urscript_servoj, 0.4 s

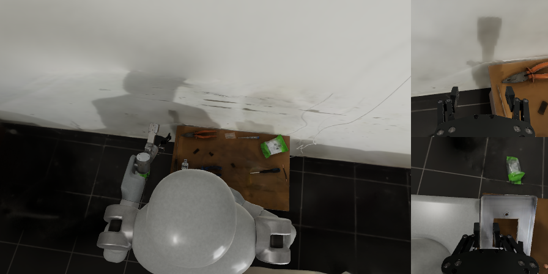R joints 6 18 -68 -86 -13 26 32, 150 119 56, -5 64 -76, 100 7 -1, 20. L joints 14 18 5 -105 -15 37 -1, 453 230 186, 78 -13 -61, -16 -99 0, 69. Camera 38 -24 1435, 31 2 -95, 7 -100 0
servoj([0.0970, 0.3107, -1.1899, -1.5065, -0.2305, 0.4495, 0.5660]) # right
rq_move(182) # right
servoj([0.2486, 0.3092, 0.0948, -1.8352, -0.2649, 0.6512, -0.0100]) # left
rq_move(0) # left

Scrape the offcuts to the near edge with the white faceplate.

servoj([0.0869, 0.3189, -1.1848, -1.4121, -0.2203, 0.2736, 0.5307]) # right
rq_move(255) # right
